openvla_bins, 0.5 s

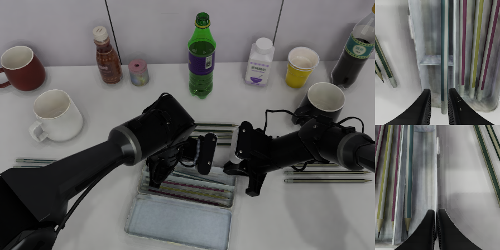R 91 94 754, -64 32 70, 19 -82 54, 2. L -53 78 730, -13 38 91, -23 89 -40, 15. Camera 713, -1 -55 -84

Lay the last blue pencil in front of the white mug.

128 128 128 128 128 128 0 126 131 130 124 127 128 37
